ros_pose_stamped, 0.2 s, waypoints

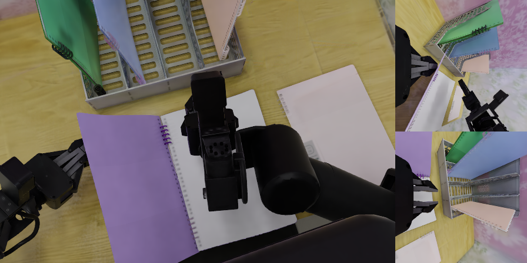R 344 -42 132, 70 -10 -70, -14 -99 1, 26. L 325 172 134, 50 -78 -38, -85 -53 0, 0. Camera 154 27 839, 20 -6 -98, -28 -96 0
right_pose: {position: {x: 0.3442, y: -0.0422, z: 0.1324}, orientation: {x: 0.920, y: -0.062, z: 0.385, w: 0.031}}
right_gripper: {position: 0.0264}
left_pose: {position: {x: 0.3253, y: 0.1720, z: 0.1337}, orientation: {x: 0.726, y: -0.402, z: 0.490, w: 0.269}}
left_gripper: {position: 0.0000}

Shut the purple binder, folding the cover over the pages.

right_pose: {position: {x: 0.3426, y: -0.0694, z: 0.1487}, orientation: {x: 0.910, y: -0.078, z: 0.405, w: 0.040}}
right_gripper: {position: 0.0311}
left_pose: {position: {x: 0.3252, y: 0.1410, z: 0.1506}, orientation: {x: 0.714, y: -0.423, z: 0.481, w: 0.284}}
